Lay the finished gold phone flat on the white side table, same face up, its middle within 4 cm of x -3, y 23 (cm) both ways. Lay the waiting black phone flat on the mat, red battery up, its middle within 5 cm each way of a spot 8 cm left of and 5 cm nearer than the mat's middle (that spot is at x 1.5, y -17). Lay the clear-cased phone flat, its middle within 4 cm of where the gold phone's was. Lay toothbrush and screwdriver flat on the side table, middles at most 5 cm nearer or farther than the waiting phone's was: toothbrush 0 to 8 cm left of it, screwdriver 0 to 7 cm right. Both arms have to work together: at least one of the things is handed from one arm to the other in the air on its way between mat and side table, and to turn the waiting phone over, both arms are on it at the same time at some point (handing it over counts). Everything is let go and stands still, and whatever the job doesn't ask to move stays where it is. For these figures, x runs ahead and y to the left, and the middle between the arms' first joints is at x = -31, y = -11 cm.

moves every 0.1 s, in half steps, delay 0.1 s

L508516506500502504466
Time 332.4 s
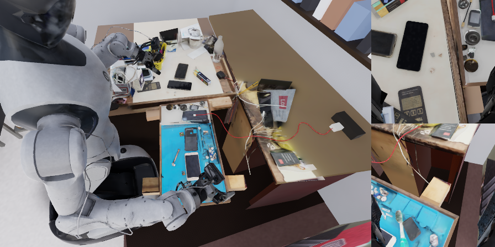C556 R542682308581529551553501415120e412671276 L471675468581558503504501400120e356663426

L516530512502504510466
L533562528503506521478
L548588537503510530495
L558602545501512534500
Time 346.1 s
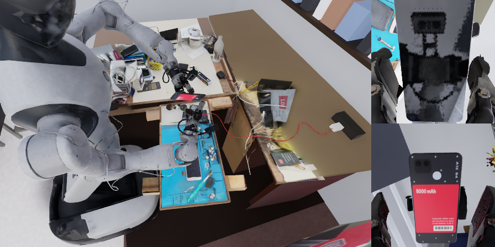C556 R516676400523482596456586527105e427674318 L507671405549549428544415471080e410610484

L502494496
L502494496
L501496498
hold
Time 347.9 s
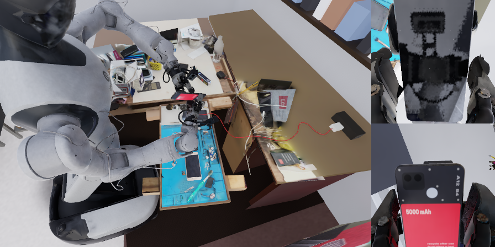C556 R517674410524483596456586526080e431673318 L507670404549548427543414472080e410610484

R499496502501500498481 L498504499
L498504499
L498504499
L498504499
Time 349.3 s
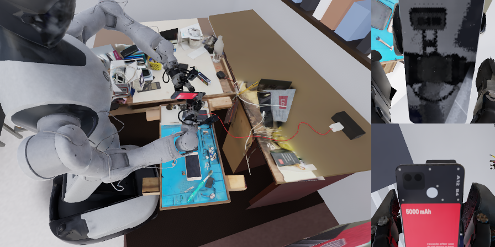C556 R516672410523482596457586527080e431674317 L507671405548549427544415472099e410610484

R496512467e495508466 L494492513
R503516454487498494490 L487484527
R511512447482494487490 L481476533501502498500
R537506449470490474490 L481484524506510492500
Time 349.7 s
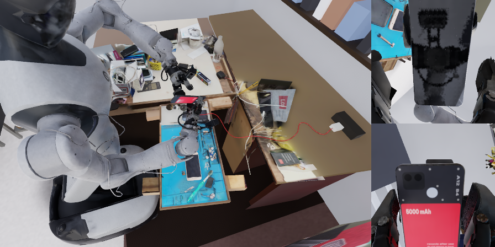C556 R516674404522485597459588523080e433674311 L504669407548549427544415472099e408609485

R555504456460488464490 L483494512509516487500
R563496458458488459490 L486512488510528480500
R561498459459488462490 L490526475513536478500
R561500459458488463490 L491538460515542474460
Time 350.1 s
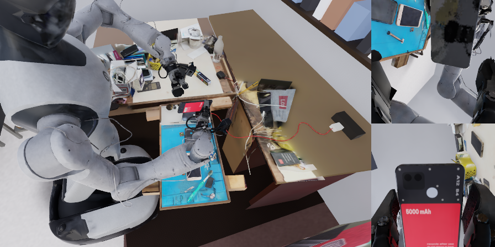C556 R526675395512507599481598495080e447672301 L501669407541549423528413460099e407608485

R562500460456488463490 L493540456516544472460
R563500458457488461490 L494544454516544472460
R564498456457488461490 L494542454516544472464
R564498456458488463490 L492544454518544473476
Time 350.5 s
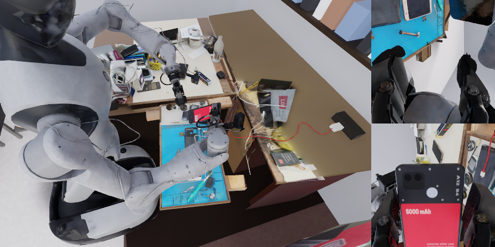C556 R538675387509534593509593465080e462664294 L498677398525552418494416445049e417611481

R563496458459488462490 L494542454518544473489
R563496458459488462490 L494540454516546472500
R564496456458488463490 L495540455516546472500
R564496456456488463490 L495540455517544470500
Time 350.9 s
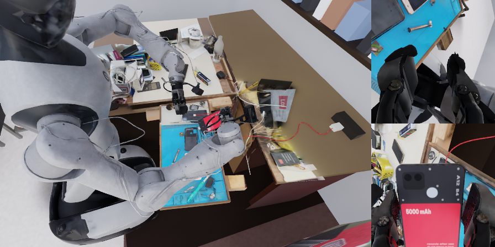C556 R549676379513558580537573442080e474654290 L496686388509558419458429444032e428614474

R564496456459488462490 L496538454517544470500
R560496460462488463490 L496538454516546472500
R555498460464490469490 L496538454516546472500
R538498472475494479490 L496540454517544470500
